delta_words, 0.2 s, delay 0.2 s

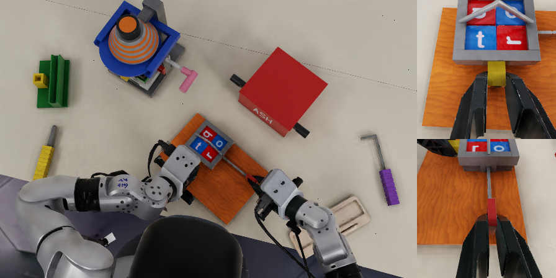R 93 882 124, -65 53 54, 64 1 77, 7. L -34 885 158, 45 70 55, 77 0 -64, 16. Camera 911, 0 97 23, 100 0 0

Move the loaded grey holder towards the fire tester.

R left 28 away 22 tipaway 0 close 7 L right 0 tipaway 0 close 12
